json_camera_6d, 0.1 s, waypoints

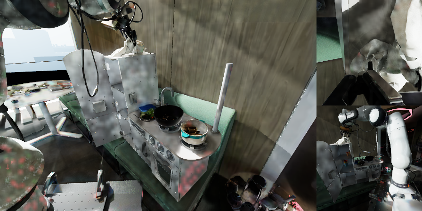R -169 -404 818, 22 51 83, -71 -51 49, 56. Camera 460, 0 -90 -44
{"arm": {"position": [-0.169, -0.404, 0.818], "rotation": [-0.673, 0.695, -0.251, -0.707, -0.506, 0.494], "gripper": 0.056}}

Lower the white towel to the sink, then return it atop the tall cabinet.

{"arm": {"position": [-0.170, -0.405, 0.819], "rotation": [-0.669, 0.700, -0.249, -0.710, -0.505, 0.491], "gripper": 0.016}}
